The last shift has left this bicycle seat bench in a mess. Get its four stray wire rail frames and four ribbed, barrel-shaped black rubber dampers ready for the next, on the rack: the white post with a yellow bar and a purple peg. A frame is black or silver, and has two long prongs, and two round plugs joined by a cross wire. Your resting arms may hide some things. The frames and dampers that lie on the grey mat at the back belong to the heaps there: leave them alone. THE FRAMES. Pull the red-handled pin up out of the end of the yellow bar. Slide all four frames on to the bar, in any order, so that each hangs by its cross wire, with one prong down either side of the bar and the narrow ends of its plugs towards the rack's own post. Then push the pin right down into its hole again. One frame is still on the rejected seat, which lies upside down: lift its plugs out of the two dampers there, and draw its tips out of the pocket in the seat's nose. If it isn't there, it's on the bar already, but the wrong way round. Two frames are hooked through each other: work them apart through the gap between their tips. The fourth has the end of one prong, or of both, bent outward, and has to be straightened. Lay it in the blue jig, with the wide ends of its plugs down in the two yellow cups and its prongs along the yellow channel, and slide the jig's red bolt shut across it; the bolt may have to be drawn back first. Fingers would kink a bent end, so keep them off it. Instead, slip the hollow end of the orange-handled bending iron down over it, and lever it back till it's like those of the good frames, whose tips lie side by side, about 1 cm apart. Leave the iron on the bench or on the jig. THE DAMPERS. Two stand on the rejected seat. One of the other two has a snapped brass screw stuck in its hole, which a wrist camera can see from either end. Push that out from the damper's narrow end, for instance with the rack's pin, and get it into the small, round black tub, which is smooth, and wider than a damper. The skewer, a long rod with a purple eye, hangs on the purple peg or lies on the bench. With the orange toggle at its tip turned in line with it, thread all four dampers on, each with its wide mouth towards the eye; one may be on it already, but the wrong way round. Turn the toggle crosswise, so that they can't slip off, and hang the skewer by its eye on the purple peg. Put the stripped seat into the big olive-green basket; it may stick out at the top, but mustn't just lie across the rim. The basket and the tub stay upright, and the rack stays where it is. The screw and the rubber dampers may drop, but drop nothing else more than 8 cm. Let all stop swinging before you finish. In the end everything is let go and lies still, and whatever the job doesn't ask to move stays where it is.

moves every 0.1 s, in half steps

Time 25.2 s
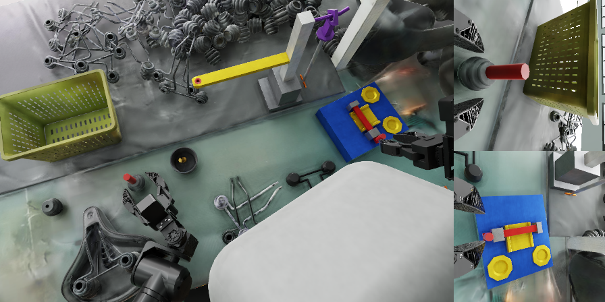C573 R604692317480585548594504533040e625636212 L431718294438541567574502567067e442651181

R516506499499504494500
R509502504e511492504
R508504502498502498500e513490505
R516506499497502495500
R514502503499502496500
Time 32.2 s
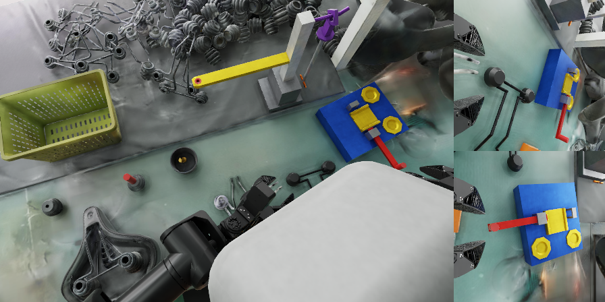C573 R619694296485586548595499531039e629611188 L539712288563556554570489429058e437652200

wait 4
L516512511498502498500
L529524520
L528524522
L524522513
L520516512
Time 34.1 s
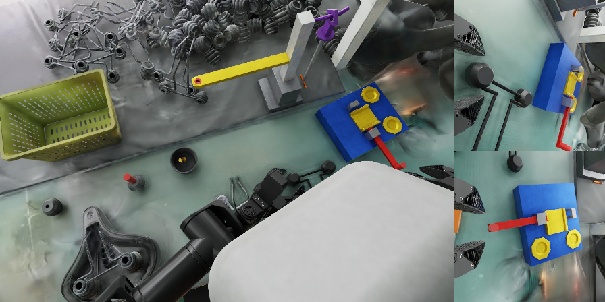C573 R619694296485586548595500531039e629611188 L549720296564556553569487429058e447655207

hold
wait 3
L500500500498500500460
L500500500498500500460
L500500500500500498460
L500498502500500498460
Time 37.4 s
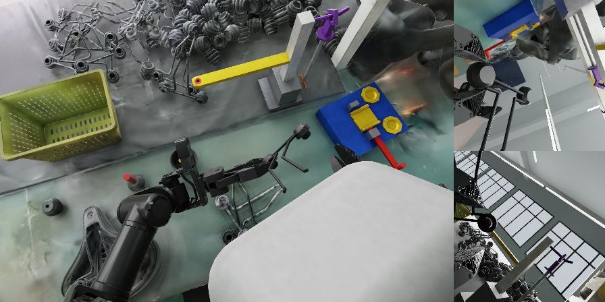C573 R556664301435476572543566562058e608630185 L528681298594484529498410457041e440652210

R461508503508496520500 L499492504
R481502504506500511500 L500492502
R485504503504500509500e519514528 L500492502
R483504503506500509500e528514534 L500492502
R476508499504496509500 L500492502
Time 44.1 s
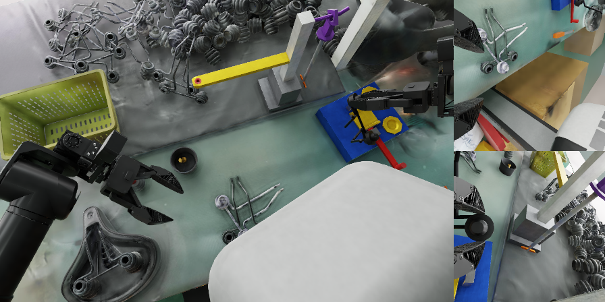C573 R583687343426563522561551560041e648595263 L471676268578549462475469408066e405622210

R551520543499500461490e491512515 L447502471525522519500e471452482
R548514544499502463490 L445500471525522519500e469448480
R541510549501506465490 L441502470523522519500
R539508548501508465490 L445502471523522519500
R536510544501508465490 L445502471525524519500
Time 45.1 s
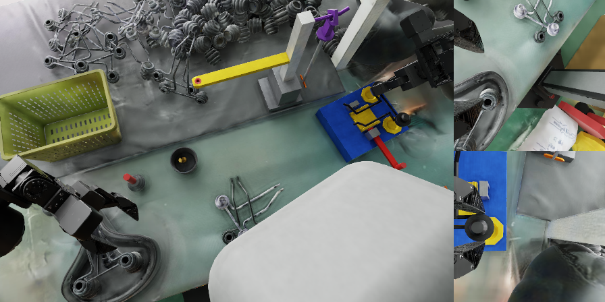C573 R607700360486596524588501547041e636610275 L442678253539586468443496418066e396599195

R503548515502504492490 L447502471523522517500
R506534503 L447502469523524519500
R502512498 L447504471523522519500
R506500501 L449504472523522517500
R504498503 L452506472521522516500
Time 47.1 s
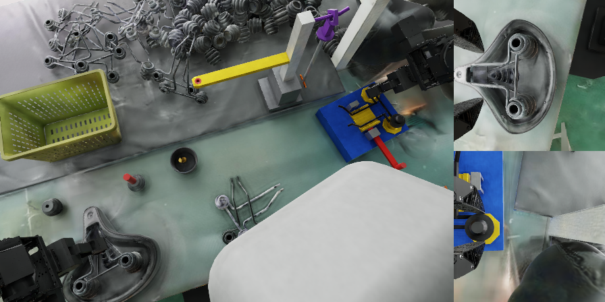C573 R607705361488596524589499546041e634612277 L420685242501600502414502449066e398569179

R504498501
R504498501
R504498501
R504498503
R504498503
R504498503
R504498501
R504498501
R504500501
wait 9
R500504500502498500490 L498530498502502498500
R500508500504498503490 L498560498505502497500
R500510498504498503490 L502568488503500494500
R498512498 L504558491
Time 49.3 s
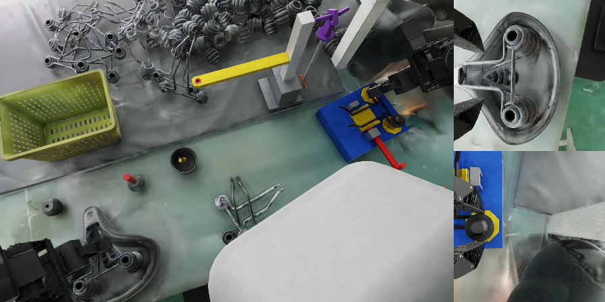C573 R608707361487596527588499547041e635612276 L419695242502600506413505451066e397573180

R496512497 L504552493
R496514497 L505530497
R495518495 L503510494
R495512495 L499502496
R495506495
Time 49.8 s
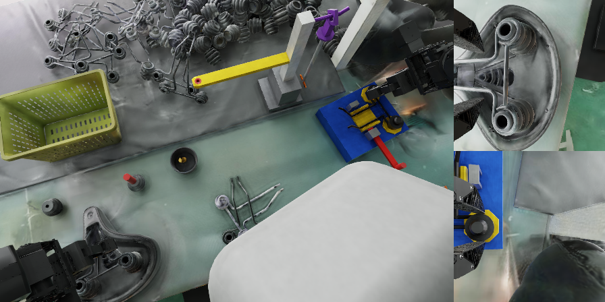C573 R608709361487595527588499547041e635613275 L420700242503600506413505451066e396577181

R496504497500500500516 L499502496
R496504497500500500516 L499502496
R496502499500500500514 L499502496
R494502499500500500506
R494502497
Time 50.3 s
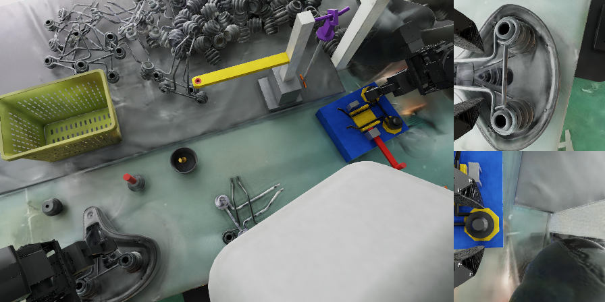C573 R608709361488595527589498546056e635613275 L420700242503600506413505451066e396577181

R491504496
R493504496
R493504496
R494502497
R494502497
R498474487498496500500
R503446476
R509432477500496498500
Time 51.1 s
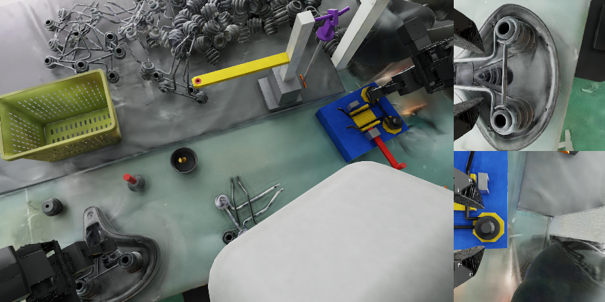C573 R609702358487596526588499548056e638609274 L420700242503600505413505451066e396577181

R505462485
R501470472496486491500
R502464449491474486500
R500470467496480491500
R503478464496480489500
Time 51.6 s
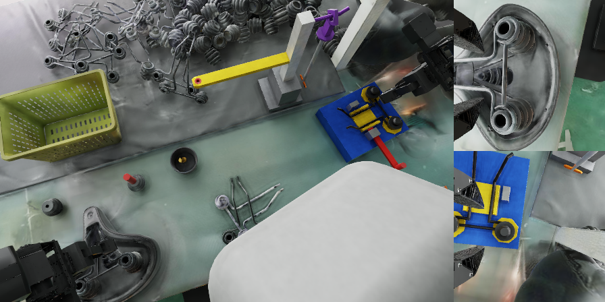C573 R610692351491597522580494559056e642599272 L420700242503600505413505451066e396577181

R503480445491472484500
R504480438489468482500
R500482437491468484500
R503486433491466484500
R506490430489466484500
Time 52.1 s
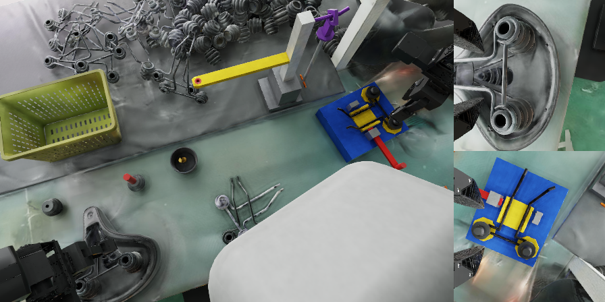C573 R611687336501599513559489580056e646589269 L420700242503600505413505451066e396577181

R504496425489468484500
R506500426489468484500
R506504426489466484500
R504506425489466486500
R504510425487468485500
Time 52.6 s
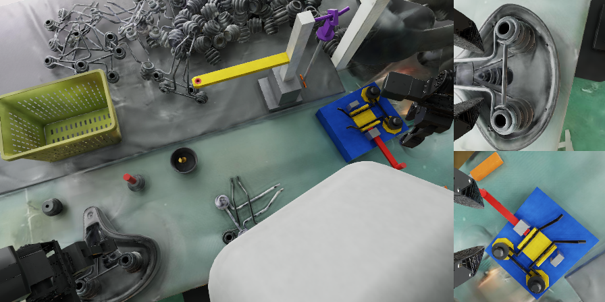C573 R613686320513599507531490595056e647581267 L420700242503600505413505451066e396577181

R508514430489468486500
R501512453491480492500
R504514460491484492500
R503516462493480493500
R498518457491480492500
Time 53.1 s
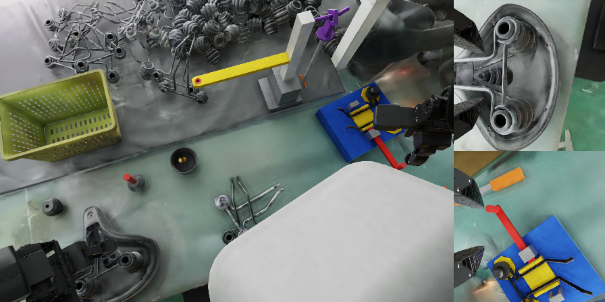C573 R615689309520598504511494599056e647578266 L420700242503600505413505451066e396577181

R501510472493490495500
R495512475494492499500
R498510479496488497500
R501510476495490495500
R500510478494492497500
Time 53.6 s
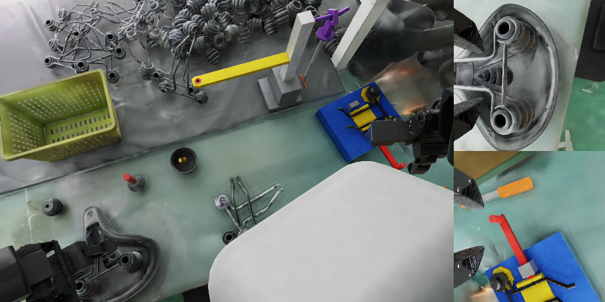C573 R615691305524597502502497600056e647579267 L420700242503600505413505451066e396577181

R495510483496492499500
R499508484496494497500
R499508484496494497500
R497508483496494499500
R496506487
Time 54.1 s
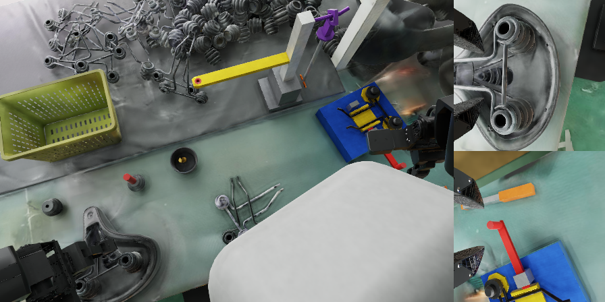C573 R615692302526597502496499600056e647580267 L420700242503600505413505451066e396577181

R500502492
R499502494
R499502494
R499502496
R497502495
R499502496
R497502495
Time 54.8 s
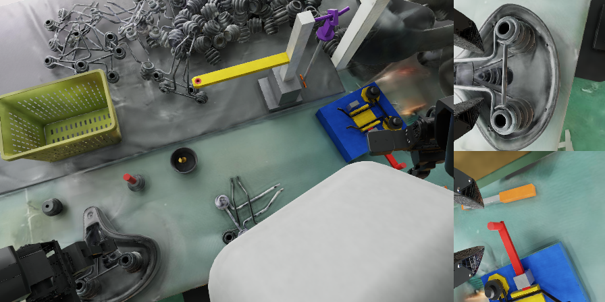C573 R615692302526597501496500600056e647580267 L420700242503600505413505451066e396577181

R497502495
R497502495
R497502495
R497502495
R497502495
R497502495
R497502495
R499502496
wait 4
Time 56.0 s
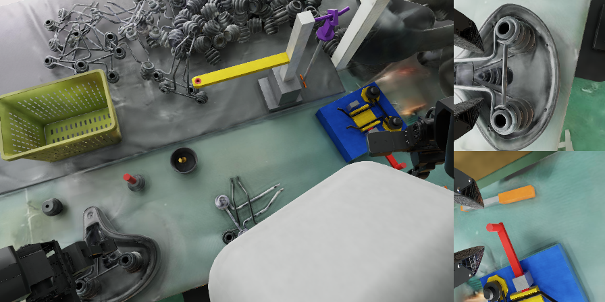C573 R615692301526597501496500600056e647580267 L420700242503600505413505451066e396577181

R500500500500498500482 L500500500500500500460
R500500500500498500482 L500500500500500500460
R502500500500500498487 L500500500500500500460
R502500500500500498495 L500500500500500502460
L500500500500500502460
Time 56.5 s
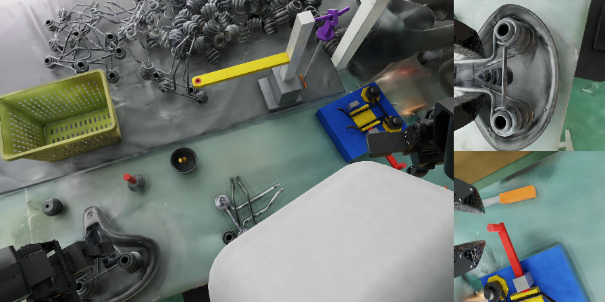C573 R615692301526596501495500600039e647581267 L420700242503600506413505451049e396577181

L500500500500502500460
hold
R502516502 L498496502496500497490
R506530501 L497494504493500496490
R511538498 L496492507493500496490
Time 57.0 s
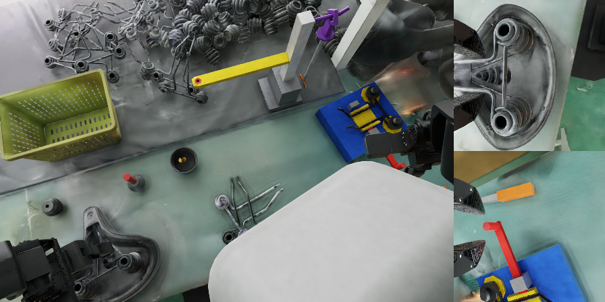C573 R615696302526597502495499600038e647583266 L420700241505600501413505451049e396579182

R513538496 L498490510493500496490
R513538494 L498488510493498495490
R513538496 L498488512495498495490
R509524496 L498490512494500497490
R505510495 L498490512495500495490
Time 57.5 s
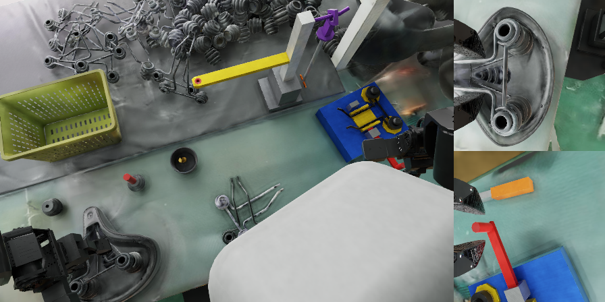C573 R617703301526597502495500600038e647589265 L419698241509599493413505450049e396583184

R504502499500500500462 L500492512
R502502498500500500462 L500496510
R506500499498500498474 L501496506
R504500499500500500485 L501496506
R504500501500502500485 L501496506
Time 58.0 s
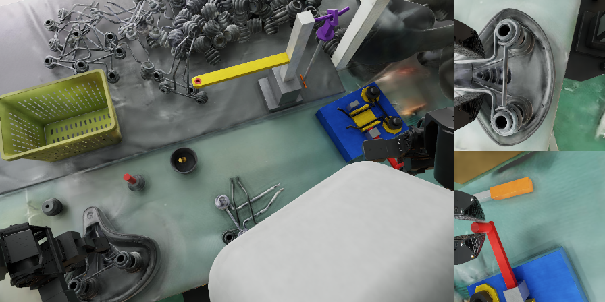C573 R617703301525597502495500600016e647589265 L419698242510599493414505450049e395584185

R504500501500502498485 L501496506
R504500501 L501496506
R504500501 L501498504
R504500501
R504500501
R494500521
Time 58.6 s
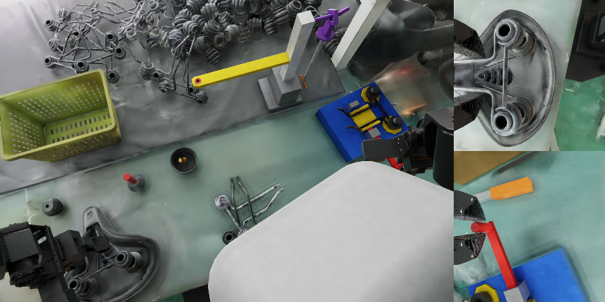C573 R617703302526597501495500600016e647591265 L419697242510599493414505450049e395584185

R482500541
R475500554
R475500556
R475500556
R475500556
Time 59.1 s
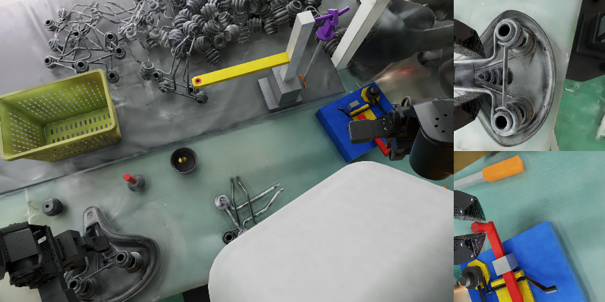C573 R611703314526596501495500600016e644604265 L419697242510599493414505450049e395584185

R475500556
R475500556
R485500536
R497500514
R501500504500498500529
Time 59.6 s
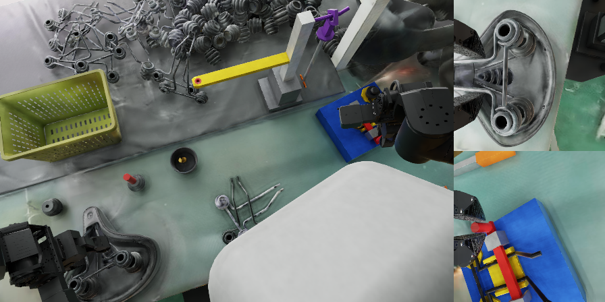C573 R607703321526597501496500600016e640611268 L419697242510599493414506450049e395584185

R502500502500498500529
R504498501500500500524
R504498501500500500509
hold
hold
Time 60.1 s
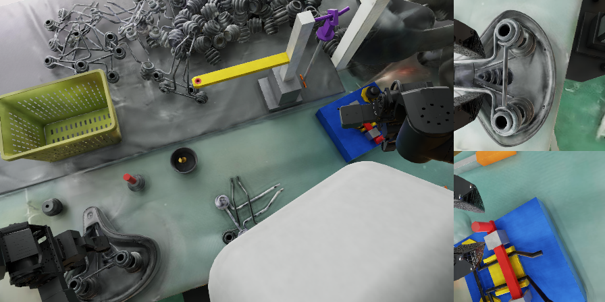C573 R607703322526597502495500600044e641610268 L419697242510599493414506450049e395584185

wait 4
R495472493
R491442486498500498500
R488434489501498496500e505478505
R500460467502496492500
R513484443502496490500
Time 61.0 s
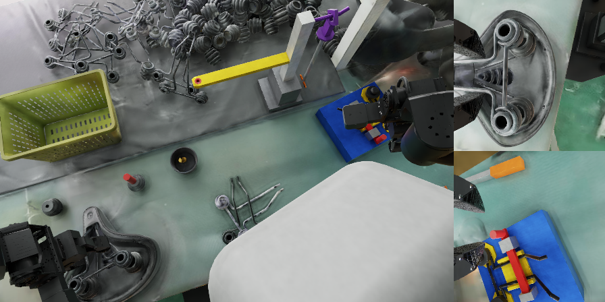C573 R607692316530595503494499600044e642605268 L419697242510599493414506450049e395584185

R521496425498494487500
R514498452497496493500
R511512453497496495500
R519518445500496492500
R520526427498496489500
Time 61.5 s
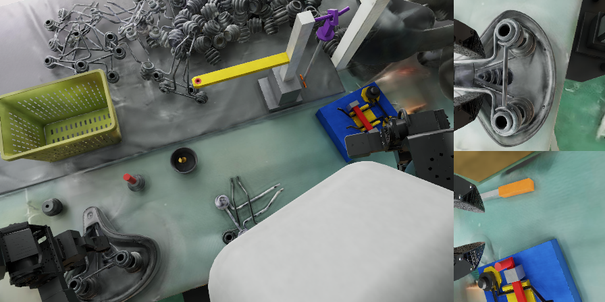C573 R611693303537593505490499600044e645603265 L419697242510599493414506450049e395584185

R514518452497498493500
R509528453497496495500
R512534447501494494500
R515542434497494493500
R511530453497498495500
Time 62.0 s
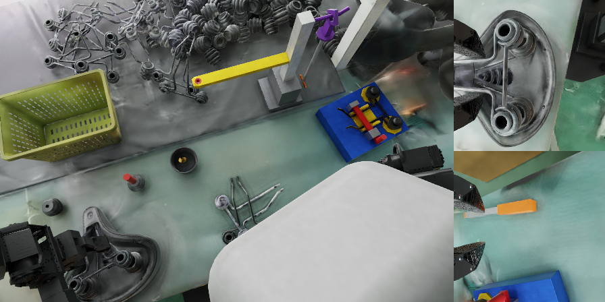C573 R614700291542591506486499599044e645607262 L419697242510599493414506450049e395584185

R508528467499498496500
R507528473
R508528471497498495500
R506522479
R505520483500498498500
